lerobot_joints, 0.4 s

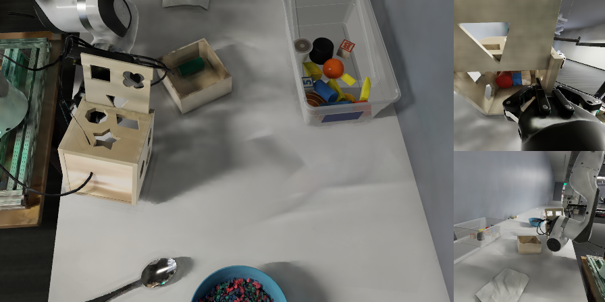R joints 7 13 4 -154 -65 89 -17, 264 -195 81, -24 -97 -10, -97 22 14, 11. Camera 533 -614 842, 3 45 -89, 100 -7 0
{"j1.pos": 6.9, "j2.pos": 12.6, "j3.pos": 4.1, "j4.pos": -154.4, "j5.pos": -65.2, "j6.pos": 89.4, "j7.pos": -17.5, "grip.pos": 13}

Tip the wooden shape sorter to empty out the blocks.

{"j1.pos": 8.7, "j2.pos": 14.6, "j3.pos": 4.5, "j4.pos": -152.6, "j5.pos": -66.2, "j6.pos": 85.1, "j7.pos": -13.2, "grip.pos": 0}
